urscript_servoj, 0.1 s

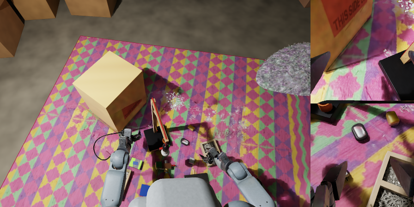R joints -83 42 16 97 23 -17 -19, 388 -261 138, 56 39 -73, 60 -80 4, 64. L joints 71 -74 -25 -101 -16 36 0, 535 209 220, 79 -13 -59, -15 -99 3, 101. Camera 42 43 1476, 48 0 -88, -3 -100 -2
servoj([-1.4490, 0.7369, 0.2767, 1.6915, 0.3939, -0.2927, -0.3295]) # right
rq_move(95) # right
servoj([1.2412, -1.2916, -0.4303, -1.7553, -0.2777, 0.6234, 0.0036]) # left
rq_move(0) # left

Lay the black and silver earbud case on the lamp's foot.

servoj([-1.2768, 0.7717, 0.1674, 1.5809, 0.3282, -0.3164, -0.4182]) # right
rq_move(96) # right
